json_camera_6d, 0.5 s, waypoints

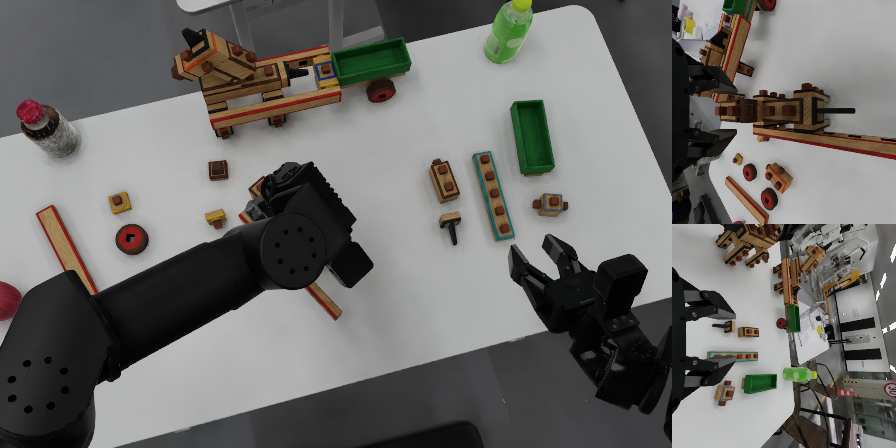R 279 37 893, -34 -67 66, 94 -26 22, 49. L -96 -41 921, -34 -10 93, -73 65 -20, 49. Camera 1045, 0 -28 -96
{"right": {"position": [0.279, 0.037, 0.893], "rotation": [-0.026, -0.697, -0.717, 0.940, -0.260, 0.219], "gripper": 0.049}, "left": {"position": [-0.096, -0.041, 0.921], "rotation": [0.593, 0.750, 0.295, -0.729, 0.655, -0.200], "gripper": 0.049}}

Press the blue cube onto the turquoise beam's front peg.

{"right": {"position": [0.431, 0.120, 0.944], "rotation": [0.009, -0.584, -0.812, 0.995, -0.076, 0.066], "gripper": 0.050}, "left": {"position": [-0.088, -0.041, 0.897], "rotation": [0.595, 0.745, 0.301, -0.727, 0.658, -0.193], "gripper": 0.050}}
